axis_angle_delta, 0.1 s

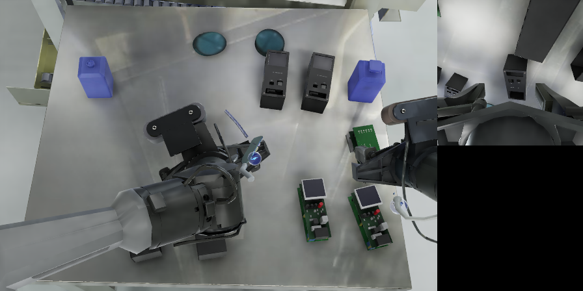R 271 -238 95, 60 12 -79, -19 98 0, 56. L 249 26 87, 52 3 -85, -36 91 -18, 71. Camera -4 20 712, 41 -1 -91, 1 -100 2

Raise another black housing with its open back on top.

right position: 0.0 0.0 0.0; rotation: -0.69 0.73 0.04 0.2; gripper: 5.6
left position: 0.1 0.1 -0.2; rotation: 0.87 0.07 0.49 1.0; gripper: 7.2
